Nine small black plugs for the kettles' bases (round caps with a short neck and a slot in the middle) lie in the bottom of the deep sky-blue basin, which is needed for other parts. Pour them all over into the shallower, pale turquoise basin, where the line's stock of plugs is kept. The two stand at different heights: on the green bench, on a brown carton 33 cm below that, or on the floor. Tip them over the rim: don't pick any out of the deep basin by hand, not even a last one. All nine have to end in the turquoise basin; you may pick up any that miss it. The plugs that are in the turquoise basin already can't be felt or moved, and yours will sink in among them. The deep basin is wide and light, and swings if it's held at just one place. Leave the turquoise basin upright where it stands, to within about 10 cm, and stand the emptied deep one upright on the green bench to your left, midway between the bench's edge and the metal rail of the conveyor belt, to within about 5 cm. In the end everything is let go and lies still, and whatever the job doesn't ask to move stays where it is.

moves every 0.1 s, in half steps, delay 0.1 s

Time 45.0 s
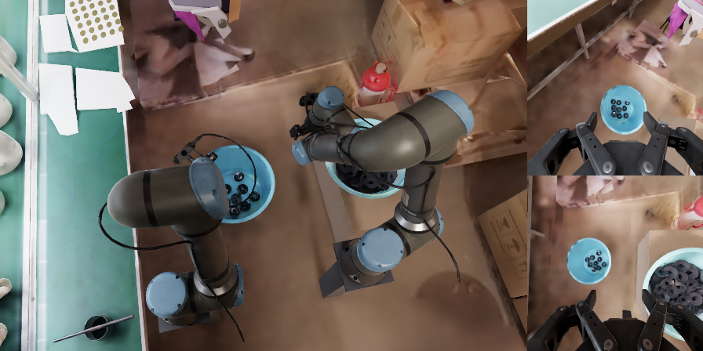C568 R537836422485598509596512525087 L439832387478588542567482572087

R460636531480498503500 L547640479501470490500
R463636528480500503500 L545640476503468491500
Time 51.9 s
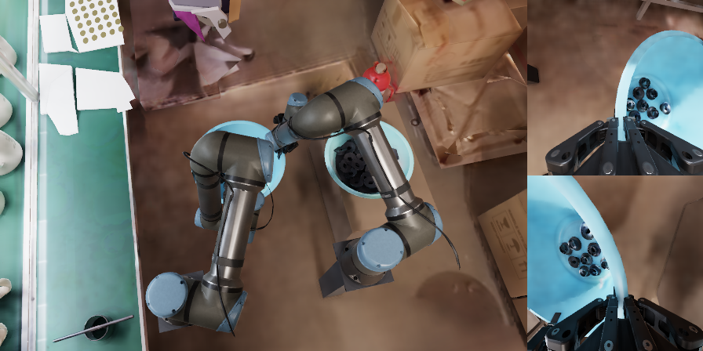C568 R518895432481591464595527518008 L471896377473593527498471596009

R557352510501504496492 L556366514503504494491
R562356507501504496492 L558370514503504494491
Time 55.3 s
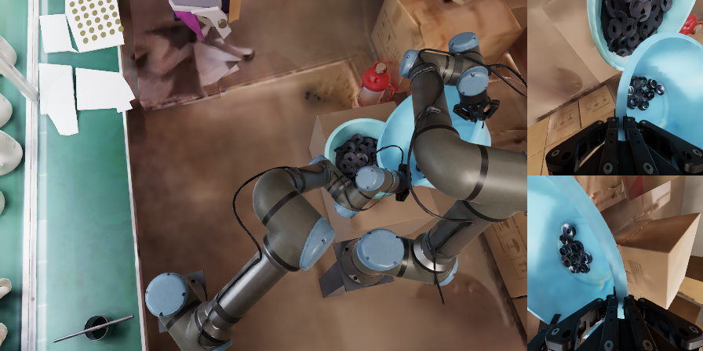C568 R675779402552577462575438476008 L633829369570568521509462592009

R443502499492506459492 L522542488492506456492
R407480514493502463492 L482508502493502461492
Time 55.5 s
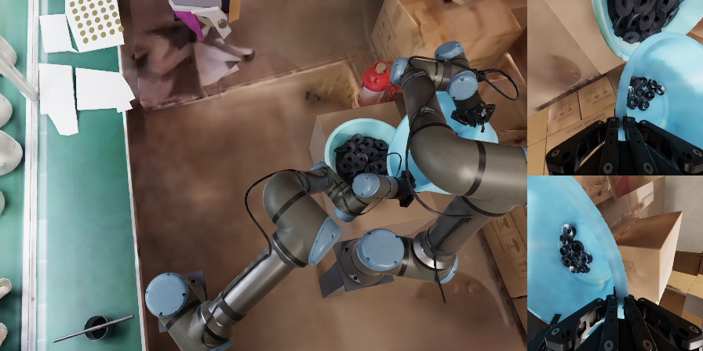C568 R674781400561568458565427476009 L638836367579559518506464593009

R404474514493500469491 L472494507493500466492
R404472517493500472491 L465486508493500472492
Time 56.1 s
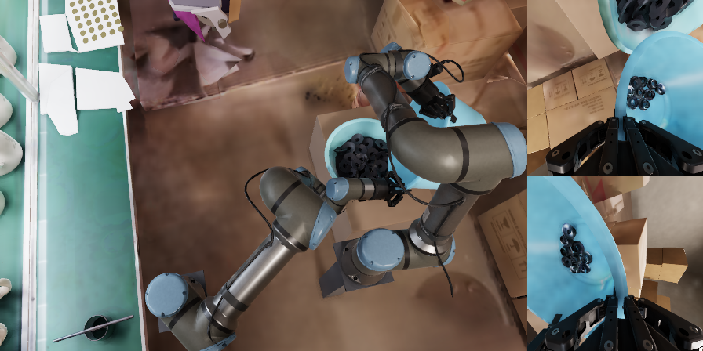C568 R647774406578543455539410481009 L630834368593533514496470595008

R410486517495500476491 L469486509495500473492
R410490517496502475491 L466488510495500473492
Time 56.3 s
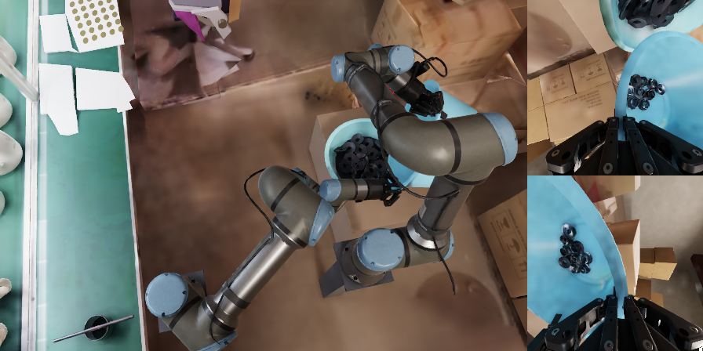C568 R641773407581538455534407483009 L627834369595527514494471596008

R410494517496502475491 L466490510495500473492
R410498517495502473491 L466490510495500473492
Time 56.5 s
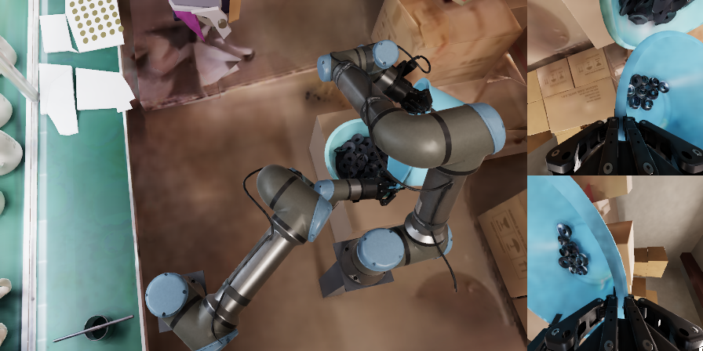C568 R633772409583531454526405484009 L624833369597520513492474596008

R410500517494500475491 L468492511495500473492
R409504516494500475491 L465494511495500473492
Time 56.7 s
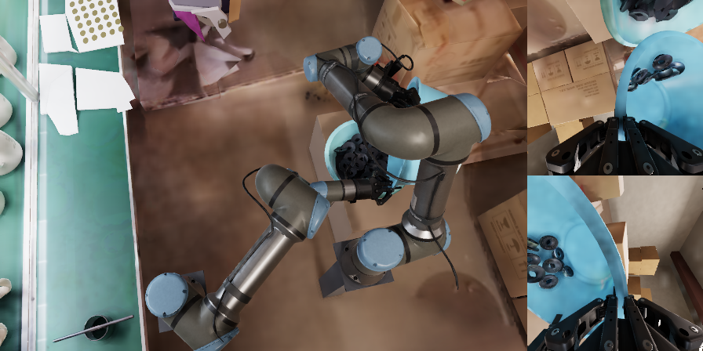C568 R625772410586523453518403486009 L621833370598512513490476597008

R409508516495500476491 L465496511495498473492
R411512515496502475491 L465498511495500473492
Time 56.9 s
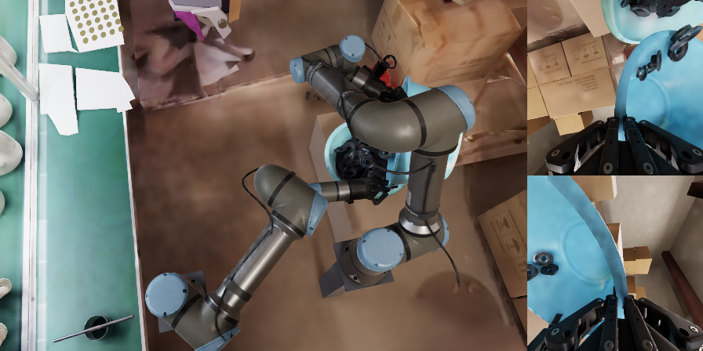C568 R617772412587515453510401488009 L618832371599504513488478597008

R414514515495502476491 L468496511495500473492
R431514512497502480491 L472498509497500480492
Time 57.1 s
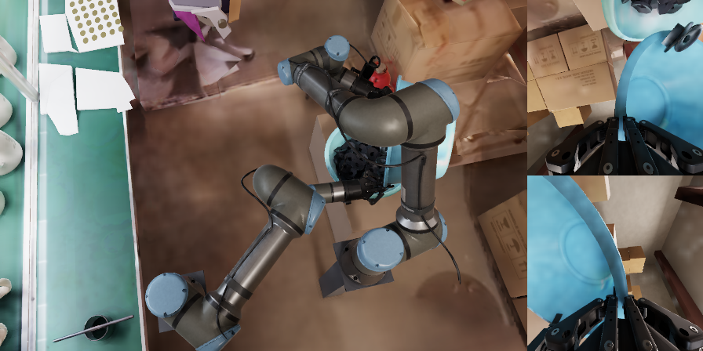C568 R609773414588507453502401489009 L615832371599496513487481597008

R448514509497500486491 L479498508497498486492
R475508504500500492491 L489498506498498493492
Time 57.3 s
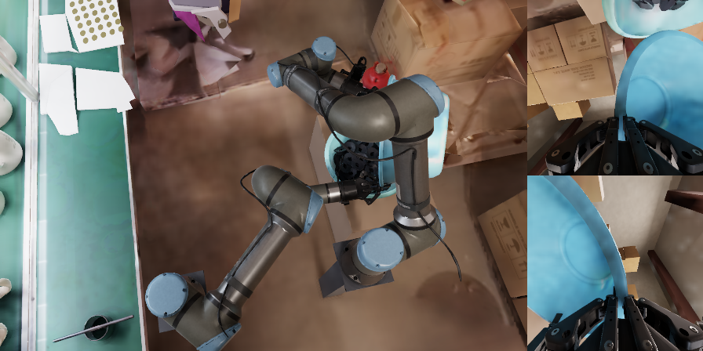C568 R603774415588501453496400491009 L612833372599490513486483598008

R487504502 L497496506
L502496504
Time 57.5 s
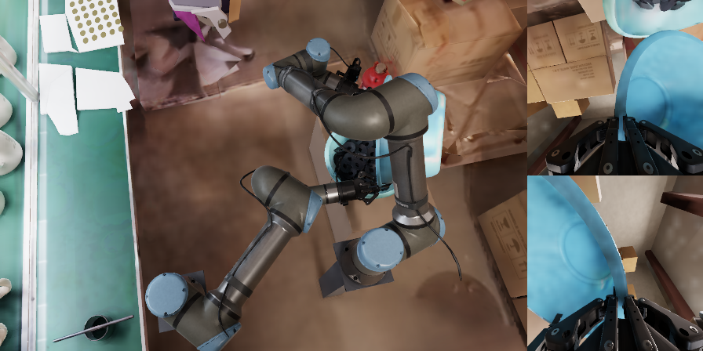C568 R601775415588499453494401491009 L611833372598488513485484598008

L502496504
L500496503
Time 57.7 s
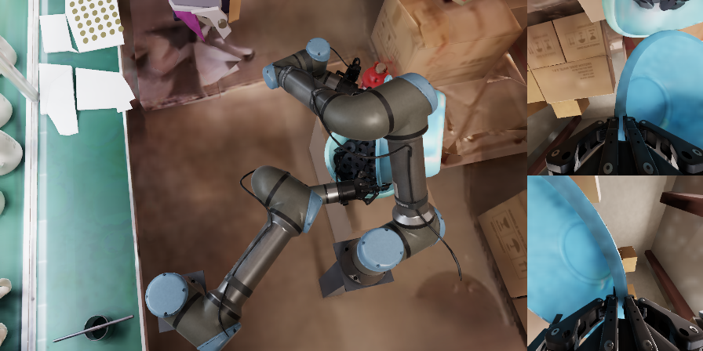C568 R601775416588499453494401491009 L612833372598488513485484598008

L500496503
L500496503
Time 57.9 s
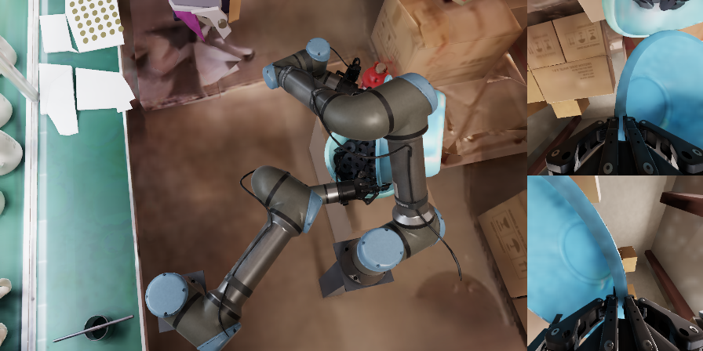C568 R601775416588499453494401491009 L611833372598488514485484598008

L500496503
R490496505500502503491 L488492510
R479490511 L475488518501500501492
R465476517502500513491 L446478526503498511492
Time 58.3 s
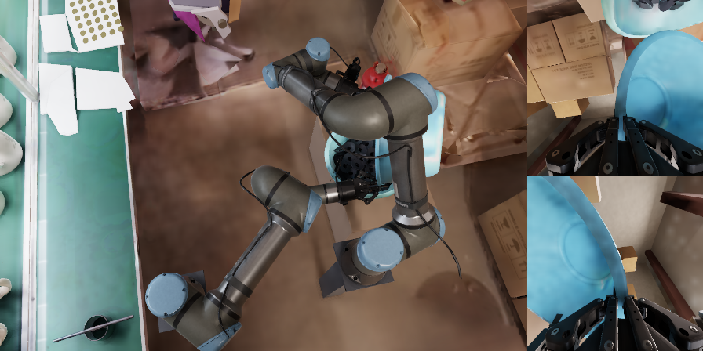C568 R600775416588499453494401491009 L610833373598488514485484598008

R459464517503498520491 L426470529503498520492
R456450511508496535491 L393460532507496534492
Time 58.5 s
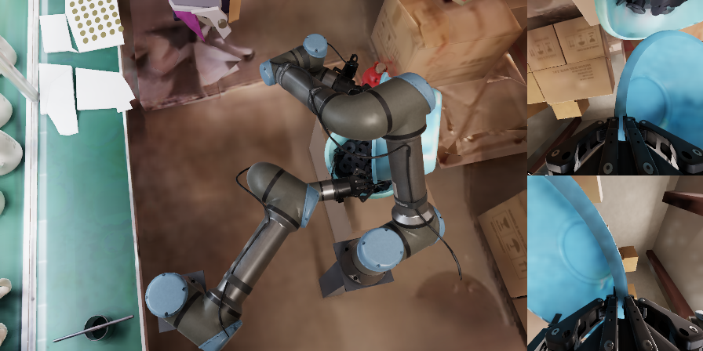C568 R597773418588502453498400491009 L605831375599492514485483597008

R455444507511496544492 L376454529510496542492
R458446498510494551492 L363452523511494549492
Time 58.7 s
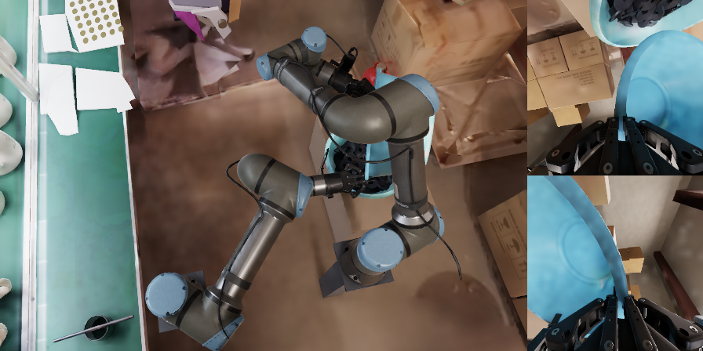C568 R593768419588513454509401489009 L595828378599503515486480597009

R460454496509494552492 L365452518511492549492
R457464493509494552492 L363452511509492549492
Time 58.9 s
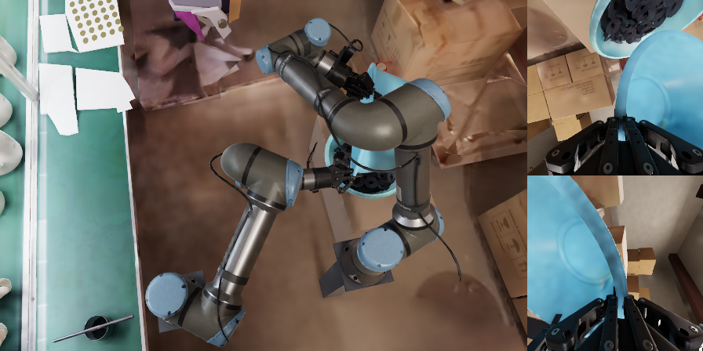C568 R589764419586528457525404486009 L583825380597518517488475596009

R453468492509494549492 L360450509509492549492
R442474489507492548492 L357450503509494546492
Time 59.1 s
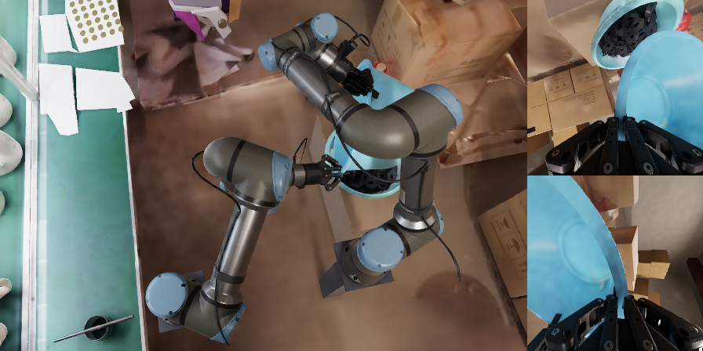C568 R584760419579546460544411484009 L567820381591536521490470595009

R437478488506492547491 L356450502507494545492
R432484488506494544491 L356450496507494542492
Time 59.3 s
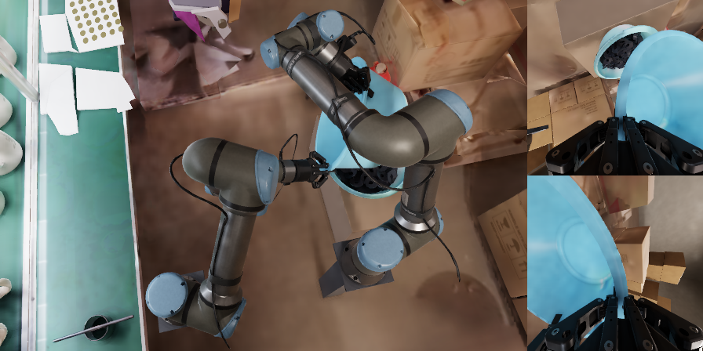C568 R580759418574555462553417484009 L557817381586545523492467594009

R429488488504494542492 L355450493506492541492
R422492487506494541492 L355450490506494541492
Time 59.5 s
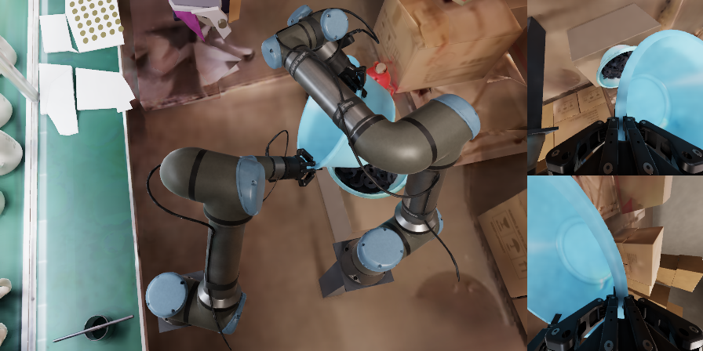C568 R574757417567565465564425484009 L544812380579556525495464593009

R417494486504494542492 L357450489504494539492
R413498484504494539492 L357452486503494538492
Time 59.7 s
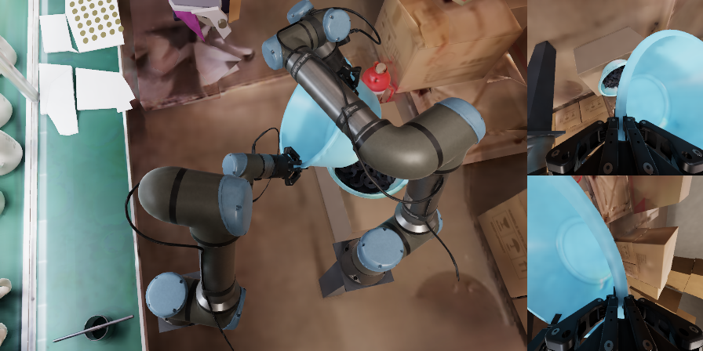C568 R567757416559574467574434484009 L531808379570565528498463593009

R410500484503494538492 L357452483504494537492
R405504485501494537492 L356454480501494537492
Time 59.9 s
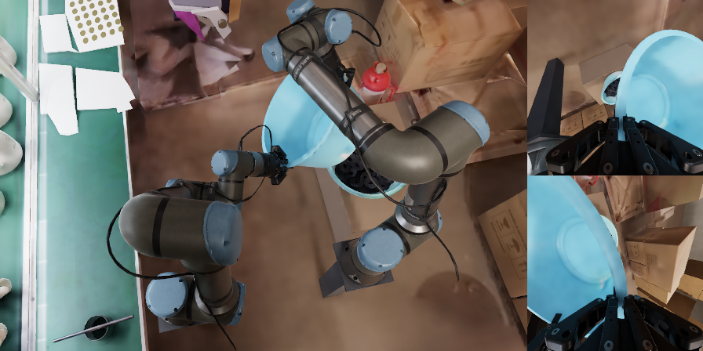C568 R559757415550581469582444485009 L518804378562573530501462592009

R403506483501494537492 L356452478503494535492
R398510481501494537492 L355454476501494537492
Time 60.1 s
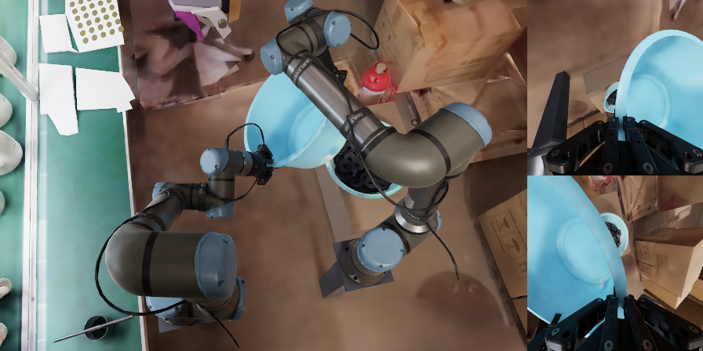C568 R550758414541586470588454486009 L505799376552579531504461592009

R396510479503496535492 L355454473503494535492
R392512481503496535492 L356456472501494537492
